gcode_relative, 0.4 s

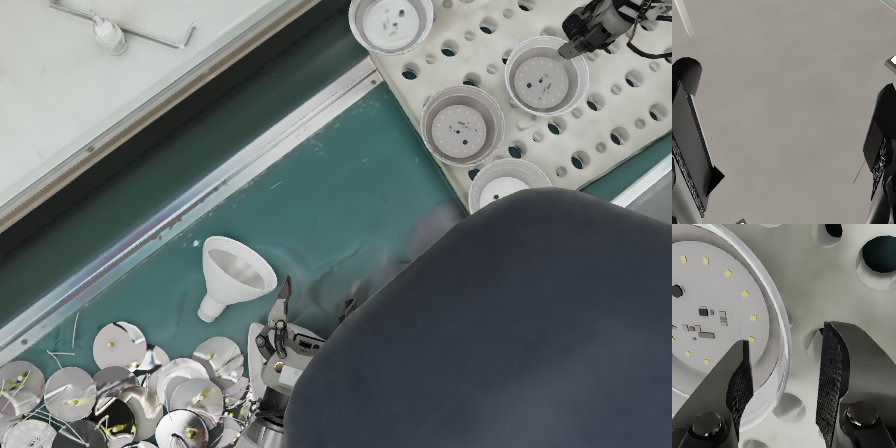R 308 -492 104, 16 36 -92, 31 -90 -29, 29. L 241 9 253, 55 -81 21, 83 56 0, 66. Camera 190 25 1049, 13 -10 -99, -62 -78 0

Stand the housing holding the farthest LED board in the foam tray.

T1 G91 G1 X-6.5 Y-14.6 Z37.9 A0.0 B-0.2 C-0.1 S30.1
T2 G91 G1 X0.0 Y0.0 Z0.0 A0.0 B0.0 C0.0 S66.3
